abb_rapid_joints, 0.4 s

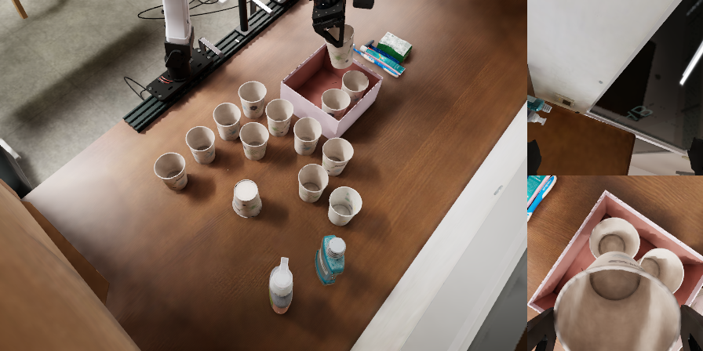R joints 38 97 91 -58 7 3, 336 -17 228, 40 15 -90, 53 -84 10, 71. L joints 23 97 56 39 62 -114, 452 281 296, 78 -62 -1, 28 35 89, 91. Camera 665 -661 871, -30 35 -89, 76 65 0
T_ROB_R: MoveAbsJ [38.0,96.7,90.6,-58.2,7.4,2.9], vmax, fine, tool0;
T_ROB_R: g_MoveTo 70.7;
T_ROB_L: MoveAbsJ [23.3,96.5,55.6,38.9,61.8,-114.3], vmax, fine, tool0;
T_ROB_L: g_MoveTo 91.2;

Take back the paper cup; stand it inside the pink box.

T_ROB_R: MoveAbsJ [39.6,105.5,101.9,-69.4,4.5,1.9], vmax, fine, tool0;
T_ROB_R: g_MoveTo 64.9;
T_ROB_L: MoveAbsJ [24.6,99.3,58.3,38.3,60.6,-93.1], vmax, fine, tool0;
T_ROB_L: g_MoveTo 91.6;
